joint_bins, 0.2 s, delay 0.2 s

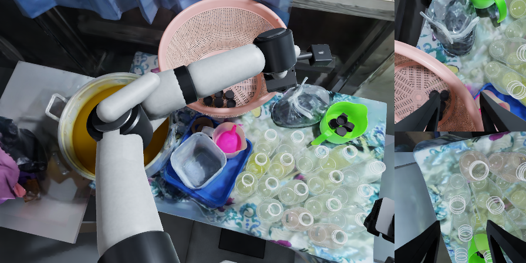R joints -95 100 -100 -133 -27 -49 -62, 179 -227 274, -7 4 -100, 24 97 2, 48. L joints -69 27 -60 -98 29 69 -45, 484 13 270, 11 -24 -96, -95 -31 -3, 42. Camera 122 84 919, 28 16 -95, 21 -97 -10

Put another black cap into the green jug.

128 128 128 128 128 128 128 140 122 129 118 159 111 112 98 125
